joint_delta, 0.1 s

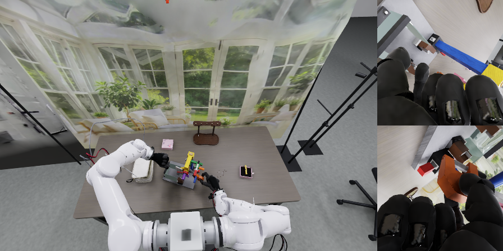R joints -71 -35 8 -100 1 2 -59, 383 -113 107, 36 90 -25, -93 36 -2, 15, tips -13 -137 204, -3 -153 195, -10 -118 108, 4 -116 106, 15 -113 97. L joints -16 -59 60 -72 77 -3 68, 470 137 194, 25 -8 -97, -33 -94 -1, 19, tips -11 144 196, -2 157 183, -8 128 111, 4 125 96, 20 119 86. Camera -103 -8 1268, 65 -3 -76, -5 -100 -1

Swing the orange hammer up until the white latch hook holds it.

R498548504454506498498485t500499500m500500500r500500500l500500500 L500500500500500500500502t500500500i500500500m500500500
